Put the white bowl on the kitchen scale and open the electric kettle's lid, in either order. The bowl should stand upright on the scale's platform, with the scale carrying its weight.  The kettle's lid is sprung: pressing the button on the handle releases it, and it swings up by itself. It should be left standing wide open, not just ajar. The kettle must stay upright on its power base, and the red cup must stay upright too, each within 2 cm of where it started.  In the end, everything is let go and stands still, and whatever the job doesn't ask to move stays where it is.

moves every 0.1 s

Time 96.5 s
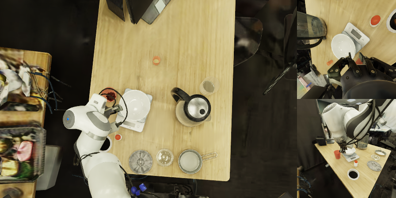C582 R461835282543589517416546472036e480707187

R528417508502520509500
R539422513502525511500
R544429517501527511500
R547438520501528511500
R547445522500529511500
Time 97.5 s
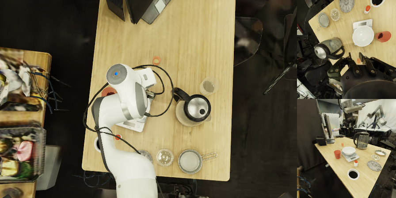C582 R497791296523597495413523543036e495700183

R569487537496531506500
R569503535497525504500
R566515532497520503500
R552524524498513502500
R539527518498507501500
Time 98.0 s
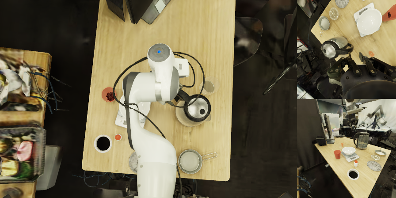C582 R521793304516598487426521565036e502710194

R523525511498503501500
R514521507
R508512506
R506504507
R506499507
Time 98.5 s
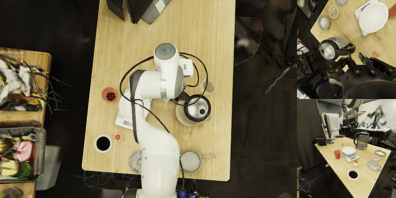C582 R524800305516597484428522565036e504715198

R506498508
R506498507
R506499506
R505500506
R504501504
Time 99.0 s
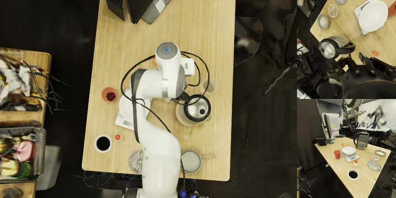C582 R526800306515598485428521566036e504715198

R501501503
R499501502
R498500501
R498500500
hold
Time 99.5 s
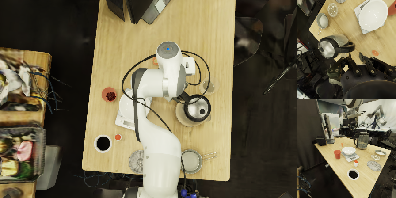C582 R526800307515598485427521566036e505716199

hold
hold
hold
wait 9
R501502498500500500463
R501505496500500500463
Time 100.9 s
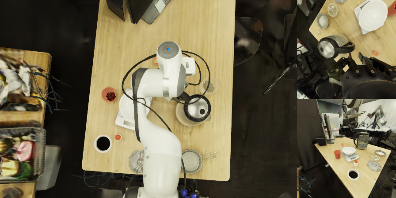C582 R526800307515598485427521566029e505716199

R501506496500500500466
R502508495500500500475
R502509496501500500485
R503508496501500499494
R503508495
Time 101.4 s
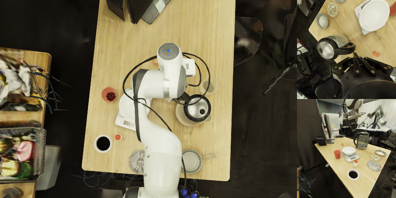C582 R526803306514598485427521566000e505716199

R503508494
R504507494
R504507494
R505506493
R505505494
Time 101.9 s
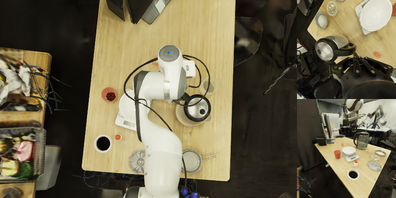C582 R527806305514598485427521565000e505716199

R505505493
R505505493
R505504493
R505504493
R505505493
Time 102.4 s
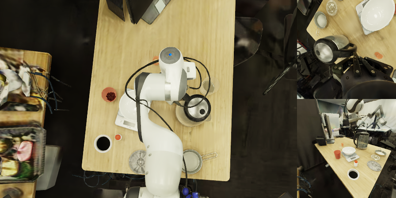C582 R528809305514598485427520566000e506716198

R506505492
R506504492
R506504492
R506504492
R506504492
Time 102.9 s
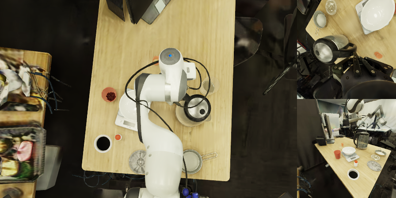C582 R528809305514598486427520566000e506715198

R506504492
R505503492
R504502494
R503501495
R503501495
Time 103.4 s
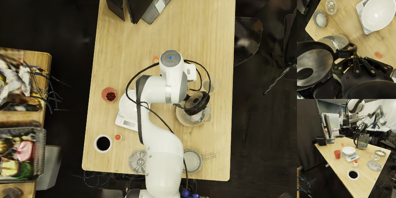C582 R528810304514598487427519566000e506714197

R504501496
R504501496
R504501496
R504501496
R495488505499501499540
R487476513499501499540
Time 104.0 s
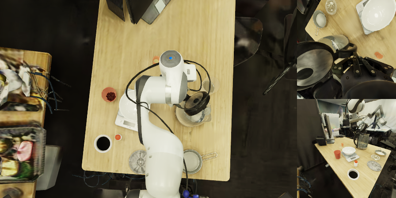C582 R528809304514598487427519566006e505714197

R480460520498501499540
R475449526498501499540
R475450528499501499540
R476458529500501499540
R483476523500502500540
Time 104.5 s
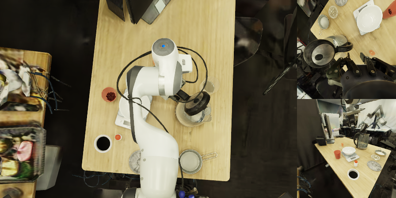C582 R522793308515598486426521565050e503716199

R488490519500502500540
R492498514500502500534
R493500512500502500526
R493499510500502500517
R493497509500502500508
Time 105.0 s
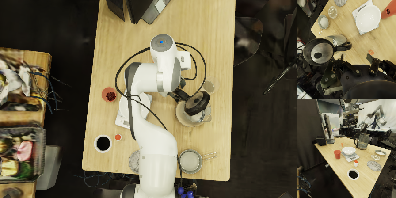C582 R521793310515598485427522565089e503719201

R493495510
R494491512
R495487511503501500500
R498485509503500501500
R499488505
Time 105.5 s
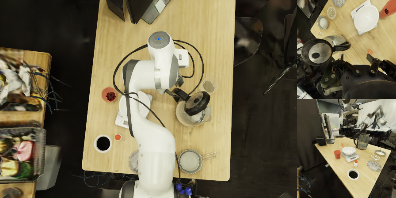C582 R519792312516598485428522566089e502722203

R500493503
hold
R500502499
R500503498
R500502498
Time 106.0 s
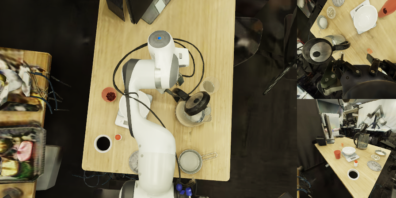C582 R519791313515598486428521566089e503723203

R500502499
hold
hold
hold
hold
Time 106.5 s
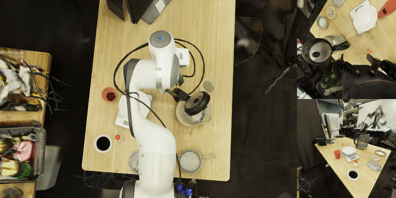C582 R519791313515598486428521566089e503723203

hold
hold
hold
hold
hold
